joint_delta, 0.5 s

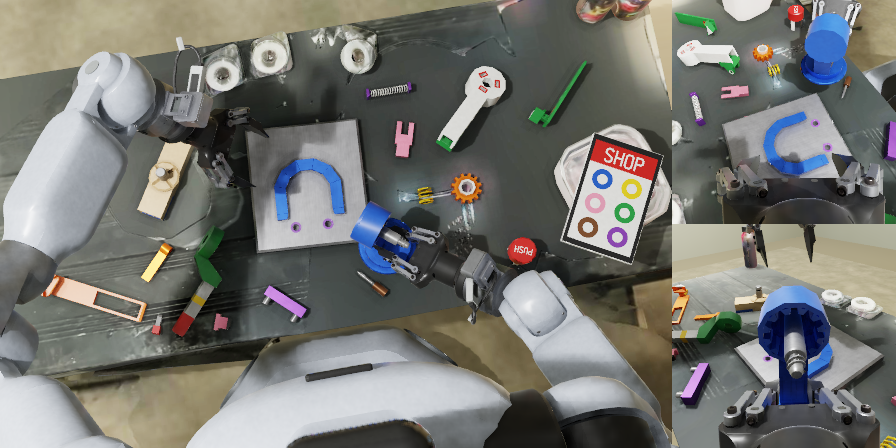R joints -87 60 13 90 6 5 -30, 308 -104 103, 55 65 -52, 76 -65 -1, 30. L joints 15 -59 34 -63 -1 -6 72, 451 63 173, -23 -53 -82, -92 40 0, 81. Camera 118 1 1500, 16 -3 -99, -18 -98 0

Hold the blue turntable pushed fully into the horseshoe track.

R591528438477466470453470 L500500500500500500500499
